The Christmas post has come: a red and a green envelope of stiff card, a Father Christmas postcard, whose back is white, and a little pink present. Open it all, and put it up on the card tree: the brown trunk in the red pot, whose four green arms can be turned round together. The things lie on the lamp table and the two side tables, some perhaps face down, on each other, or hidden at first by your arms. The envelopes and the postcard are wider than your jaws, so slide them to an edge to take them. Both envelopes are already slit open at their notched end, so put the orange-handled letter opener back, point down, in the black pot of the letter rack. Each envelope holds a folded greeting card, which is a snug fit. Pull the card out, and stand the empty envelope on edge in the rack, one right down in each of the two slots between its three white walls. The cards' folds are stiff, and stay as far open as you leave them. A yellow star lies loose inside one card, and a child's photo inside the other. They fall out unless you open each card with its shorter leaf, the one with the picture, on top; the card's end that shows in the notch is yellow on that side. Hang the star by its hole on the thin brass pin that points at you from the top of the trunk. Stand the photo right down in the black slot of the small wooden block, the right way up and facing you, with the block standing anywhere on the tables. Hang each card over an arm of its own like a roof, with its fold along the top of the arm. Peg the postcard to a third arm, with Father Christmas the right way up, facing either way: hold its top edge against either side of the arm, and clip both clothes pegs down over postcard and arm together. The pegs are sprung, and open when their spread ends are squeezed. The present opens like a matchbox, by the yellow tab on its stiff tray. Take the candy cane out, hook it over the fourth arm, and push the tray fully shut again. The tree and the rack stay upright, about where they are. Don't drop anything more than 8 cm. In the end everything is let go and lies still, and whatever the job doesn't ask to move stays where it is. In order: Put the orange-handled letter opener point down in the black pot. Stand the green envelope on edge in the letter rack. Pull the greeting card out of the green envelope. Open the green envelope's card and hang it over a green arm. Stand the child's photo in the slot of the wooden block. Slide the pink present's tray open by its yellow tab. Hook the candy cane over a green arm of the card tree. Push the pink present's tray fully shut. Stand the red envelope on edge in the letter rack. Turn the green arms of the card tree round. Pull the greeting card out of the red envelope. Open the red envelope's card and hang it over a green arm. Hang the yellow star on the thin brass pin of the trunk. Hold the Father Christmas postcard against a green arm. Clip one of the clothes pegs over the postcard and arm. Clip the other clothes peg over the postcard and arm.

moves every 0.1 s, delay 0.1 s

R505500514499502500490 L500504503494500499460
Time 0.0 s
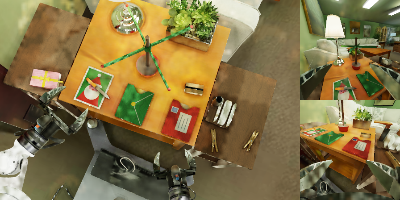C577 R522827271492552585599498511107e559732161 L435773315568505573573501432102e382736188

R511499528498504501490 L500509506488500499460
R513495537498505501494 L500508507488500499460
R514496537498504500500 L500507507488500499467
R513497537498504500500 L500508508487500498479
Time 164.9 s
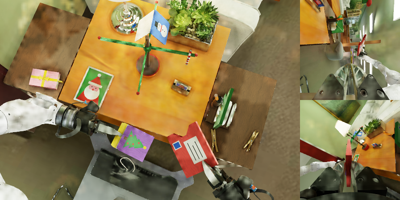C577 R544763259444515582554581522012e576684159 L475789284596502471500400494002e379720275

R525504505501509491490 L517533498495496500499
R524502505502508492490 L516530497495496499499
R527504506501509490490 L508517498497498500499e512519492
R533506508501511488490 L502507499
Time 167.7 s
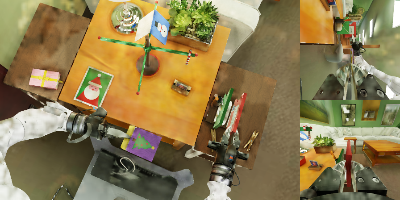C577 R576796292534526591594501465012e568723167 L480798283597500475500400500002e384730271

R497503506501501499490
R499502505501501498490
R500500503
hold
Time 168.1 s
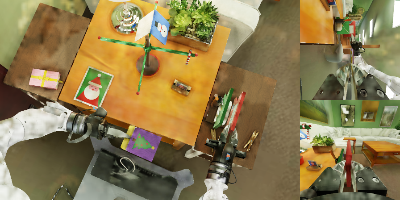C577 R575797293535525590593500464012e566726168 L480798283597500475500400500002e384730271

R501498501
R501498501
R501498501
R501498501
R501498501
R500499501
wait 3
R499503501
R500506501
R500506500
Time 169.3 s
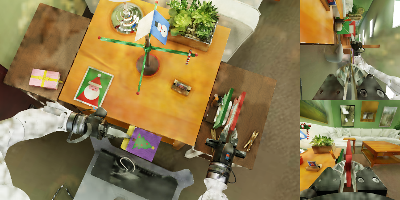C577 R575798294535525590593500464012e566727168 L480798283597500475500400500002e384730271

R500505500
R500506500
R500505500
R500505500
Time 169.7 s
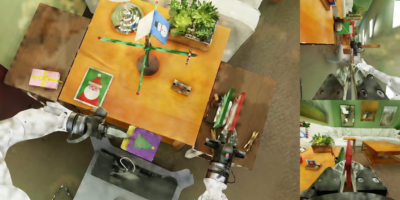C577 R575800294535525590593500464012e565728169 L480798283597500475500400500002e384730271

R499506500
R500505500
R500502500
hold
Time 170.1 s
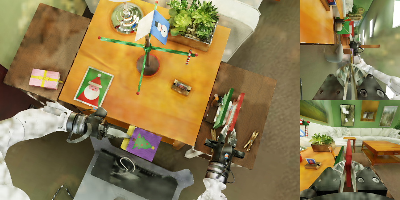C577 R575802294535525590593500464012e564730170 L480798283597500475500400500002e384730271

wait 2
R500508500
R500515500
R499518499
R500515500
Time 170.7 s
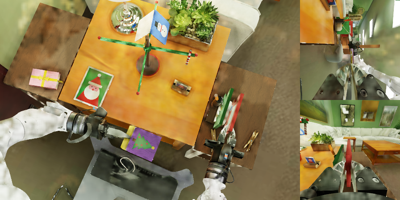C577 R575807294535524590593500464012e563732171 L480798283597500475500400500002e384730271

R500512500
R500507500
R500505500
R500505500
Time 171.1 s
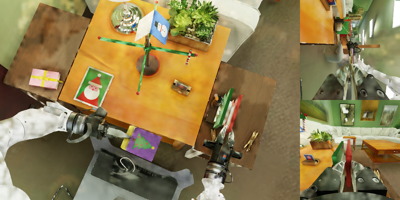C577 R575809294535525590593500464012e561734172 L480798283597500475500400500002e384730271

R500507500
R500508500
R500507500
R500505500
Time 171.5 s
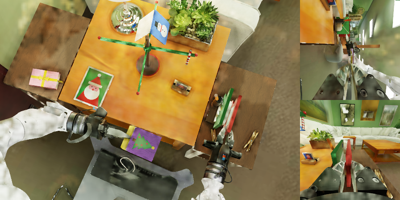C577 R575812294535525590593500464012e560735172 L480798283597500475500400500002e384730271

R500503500
hold
hold
hold
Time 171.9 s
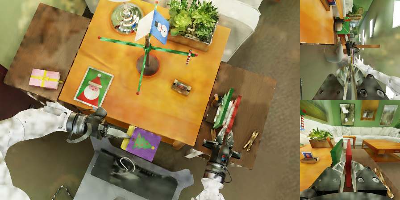C577 R575813294535525590593500464012e560736173 L480798283597500475500400500002e384730271

hold
R500500500499500500514
R500500500500500500510
R500499500500500500508
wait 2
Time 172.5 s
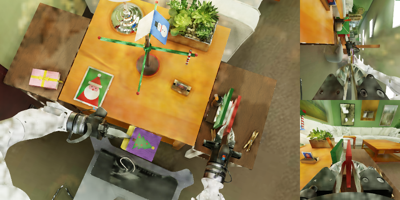C577 R575813294535525590593500464022e561734171 L480798283597500475500400500002e384730271

hold
R495493488
R491486476
R483484475496499501540
R477483480492498501540
R470480489488496502540
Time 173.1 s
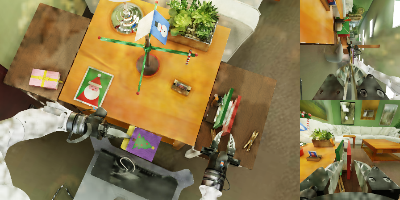C577 R570806285535530589593498464055e565728167 L480798283597500475500400500002e384730271

R467481494484494502540
R477485499490495501540
R479483501491494500526
R474486497485493500510
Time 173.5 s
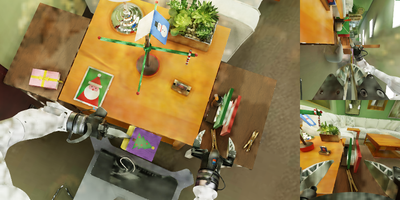C577 R560803283528548583596493472107e570719165 L480798283597500475500400500002e384730271

R468478500486490501500
R468478501487489501500
R471482499486488500500
R470482501487486499500
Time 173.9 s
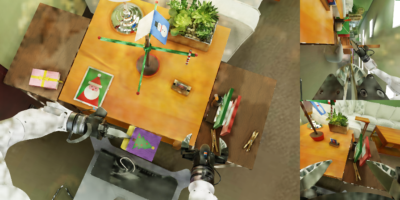C577 R546796281514568572599488492108e573713167 L480798283597500475500400500002e384730271

R472483501489486499500
R472484501489486499500
R472486500490485499500
R471486502491484499500 Le499504496
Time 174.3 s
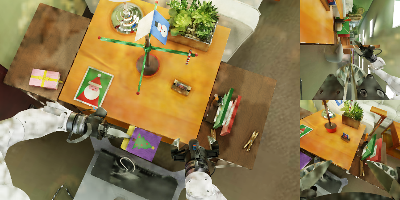C577 R534791280501580560598487515108e574713171 L480798283597500474500400500002e384730271

R472489500491484498500 Le499504495
R471489502491483499500
R470491501491483499500
R473492502492483498500
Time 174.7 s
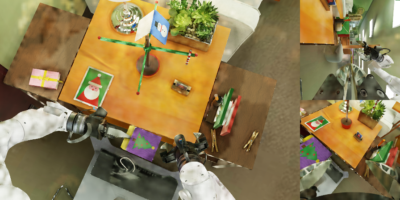C577 R523788279489587547591489540108e575712182 L480798283597500475500400500002e383731270

R471494502493483498500e511472545
R474495500493483496500
R474497499492482495500
R472498499492481496500e499462553
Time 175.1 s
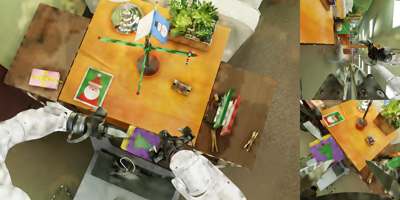C577 R510786279482592534578492563108e576703199 L480798283597500475500400500002e383731270

R473498501493482495500
R472498500493482495500
R471498500493483496500
R477499502495486496500
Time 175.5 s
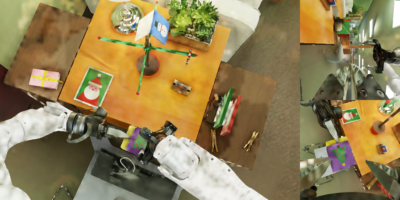C577 R498785278480596520560496580108e573692217 L480798283597500475500400500002e383731270

R482499502496489497500
R484500501496491498500e483476527
R487500502497493498500e483475524
R492500502498494497500
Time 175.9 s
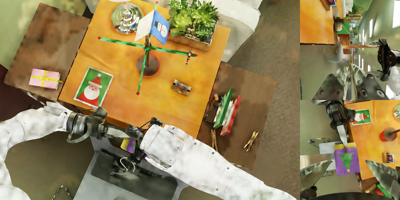C577 R492785279481597513550498586108e567685227 L480798283597500475500400500002e383731270

R493500501499496498500
R493500501499496499500
R494500501499496499500e486477513
R494500502499497499500e483473514
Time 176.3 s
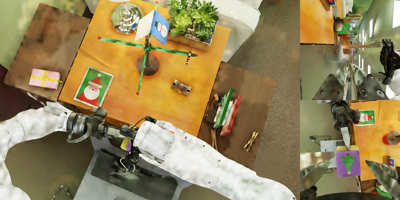C577 R489785278480598510545500589108e563681232 L480798283597500475500400500002e383731270

R498500502499497498500
R497501501499498499500 Le499504496
R498500501e491489506 Le499504496
Re493490504
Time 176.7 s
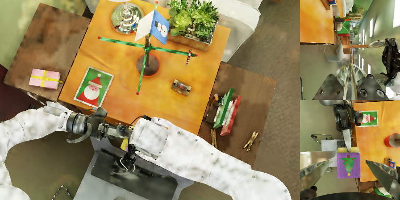C577 R487784279482598509542500591108e559674236 L480798283597500474500400500002e383731270

R502500501
hold
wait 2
R498511501499499500500
R496520502
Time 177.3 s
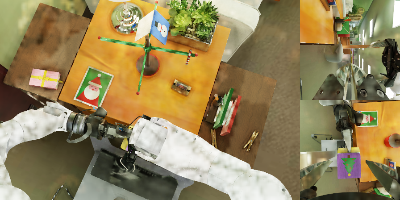C577 R487786279482598509542500591108e557673237 L480798283597500475500400500002e383731269

R497518501499499500500e487498510
R498514501e487493509
R501512503501499499500
R500513502
